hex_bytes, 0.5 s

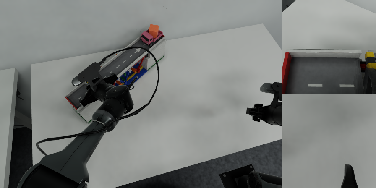R 405 615 220, 7 91 40, 99 0 -17, 44. L -176 594 317, -56 62 55, 70 -1 71, 7. Camera 740, 0 90 43, 100 0 0

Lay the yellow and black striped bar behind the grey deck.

8008008008008008008E97E87F280884F7F4868FFF
